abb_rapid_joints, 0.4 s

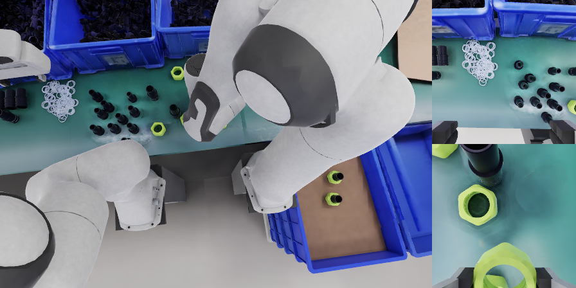R joints 41 2 -1 -172 1 173 13, 233 -37 70, -1 -1 -100, 94 -33 -1, 47. L joints 15 -38 19 -157 14 120 67, 279 424 303, 0 0 -100, 2 -100 0, 78. Camera -81 -36 865, 22 -3 -97, -12 -99 0
T_ROB_R: MoveAbsJ [41.2,2.1,-1.4,-171.9,1.0,173.3,13.2], vmax, fine, tool0;
T_ROB_R: g_MoveTo 47.4;
T_ROB_L: MoveAbsJ [15.2,-37.5,19.4,-157.2,13.7,120.5,67.2], vmax, fine, tool0;
T_ROB_L: g_MoveTo 78.0;

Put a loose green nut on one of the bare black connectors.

T_ROB_R: MoveAbsJ [41.5,-6.4,4.2,-167.9,1.2,161.5,39.2], vmax, fine, tool0;
T_ROB_R: g_MoveTo 36.2;
